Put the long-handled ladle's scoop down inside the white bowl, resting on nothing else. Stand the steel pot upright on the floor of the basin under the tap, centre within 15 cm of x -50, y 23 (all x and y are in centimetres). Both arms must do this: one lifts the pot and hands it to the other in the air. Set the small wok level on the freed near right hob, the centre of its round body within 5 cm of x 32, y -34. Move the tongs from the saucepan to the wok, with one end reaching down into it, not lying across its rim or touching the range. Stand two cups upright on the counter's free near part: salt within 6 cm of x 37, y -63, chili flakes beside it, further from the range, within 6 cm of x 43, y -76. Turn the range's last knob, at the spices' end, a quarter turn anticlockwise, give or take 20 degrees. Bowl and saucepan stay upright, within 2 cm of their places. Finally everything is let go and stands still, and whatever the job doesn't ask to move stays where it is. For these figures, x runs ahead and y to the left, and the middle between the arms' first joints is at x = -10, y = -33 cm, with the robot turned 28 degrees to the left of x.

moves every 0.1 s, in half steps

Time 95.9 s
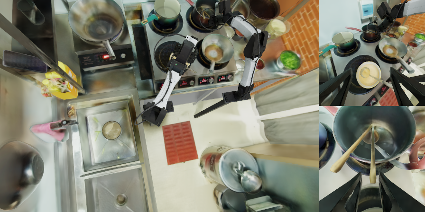C575 R621733479490579560598499517038 L561690390538549578590500456084

R503490526510502503500
R504488522508502503500
R504486519508502503500
R502486516506500501500
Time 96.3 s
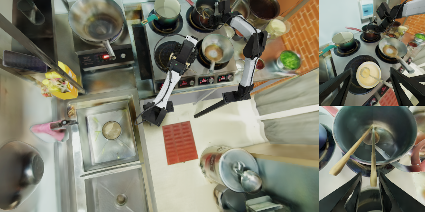C575 R621733480490579561598499517038 L561690390538549578590500456084

R502486516506500501500
R502486516506500501500
R505490513506502501461
R505494509504502500461
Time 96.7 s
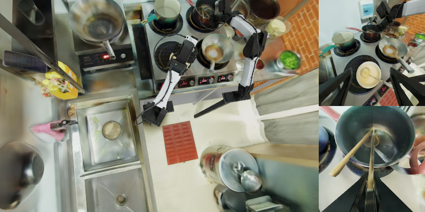C575 R621732481490578562599499517012 L561690390538549578590500456084

R503498506502500500485
R500498504502498502491
R500498504502498500491
R498498504502498500491
R498498504
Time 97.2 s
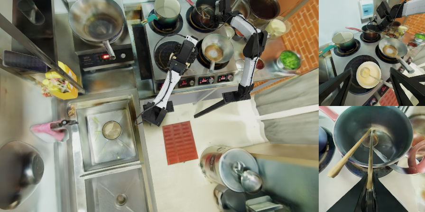C575 R621732481490577563599499516010 L561690390538549578590500456084

R498498504
R499484492
R500470480
R503454468
R504440456
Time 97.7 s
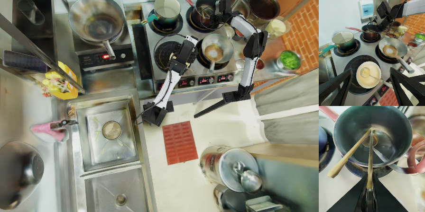C575 R622731481490577563599499517009 L561690390538549578590500456084

R508418444506500503491
R510402439510500503491
R508390437516500504491
R504384438520500504491
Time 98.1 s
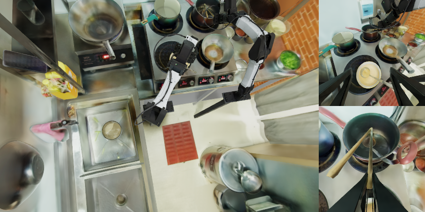C575 R624721475489574566599499517009 L561690390538549578590500456084

R502394444520502504491
R501404448520502502491
R502434462514502501491
R503458472508502501491
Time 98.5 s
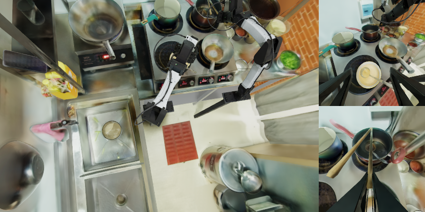C575 R624709470487568572598500517009 L561690390538549578590500456084

R502476480
R502484478
R502484478
R502482478
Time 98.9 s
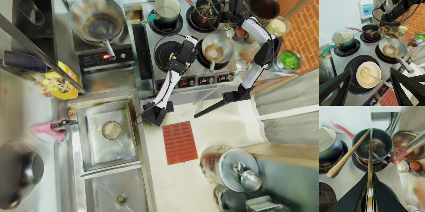C575 R624710469488568573599500517009 L561690390538549578590500456084

R502478482
R501480486
R503490490
R503504494
